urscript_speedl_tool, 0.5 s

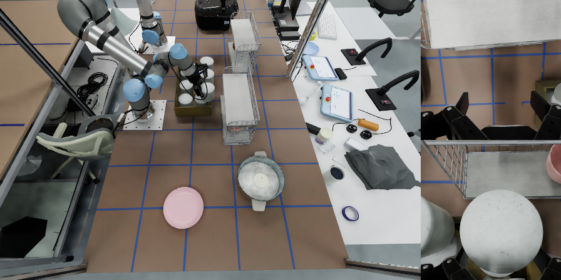R -53 866 835, 35 94 2, 4 1 -100, 88. L 80 656 1368, 4 100 0, -2 0 -100, 87. Camera 1008, -1 87 49, 100 1 0

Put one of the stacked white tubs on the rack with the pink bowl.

speedl(in_tool([0.001, -0.001, 0.003, 0.00, 0.00, 0.00]), a=5) # right
rq_move(0) # right
speedl(in_tool([0.000, 0.000, 0.000, 0.00, 0.00, 0.00]), a=5) # left
rq_move(2) # left
